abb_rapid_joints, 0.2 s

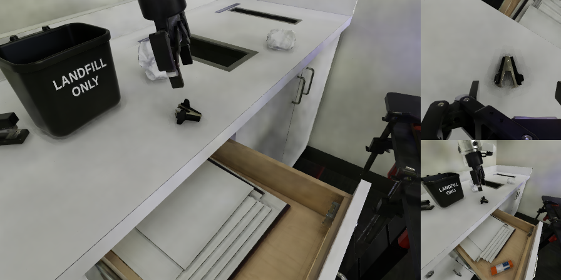R joints 8 36 3 -86 -4 112 -2, 647 119 105, -19 -6 -98, -23 97 -1, 87. Camera 433 543 349, 27 -71 -66, -94 -35 -1
MoveAbsJ [8.1,36.3,3.4,-86.2,-3.9,111.5,-1.6], vmax, fine, tool0;
g_MoveTo 87.4;

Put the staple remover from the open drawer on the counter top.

MoveAbsJ [7.8,33.7,3.8,-89.5,-3.2,111.5,-1.6], vmax, fine, tool0;
g_MoveTo 87.8;
